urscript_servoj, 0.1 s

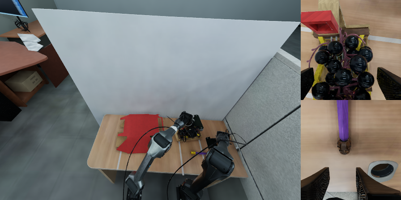R joints -36 99 -61 -22 46 -112, 249 -408 70, 1 -33 -94, 100 2 0, 39. L joints -42 128 -112 -14 60 45, 379 -216 93, 12 -38 -92, -98 -19 -5, 93. Camera -120 79 924, 69 3 -72, 8 -100 3
servoj([-0.6307, 1.7271, -1.0618, -0.3904, 0.8099, -1.9575]) # right
rq_move(155) # right
servoj([-0.7364, 2.2311, -1.9495, -0.2415, 1.0415, 0.7889]) # left
rq_move(15) # left

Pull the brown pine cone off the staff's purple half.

servoj([-0.5877, 1.7582, -0.9493, -0.4632, 0.6916, -1.8354]) # right
rq_move(156) # right
servoj([-0.7519, 2.1317, -1.9271, -0.1804, 1.0640, 0.7552]) # left
rq_move(12) # left
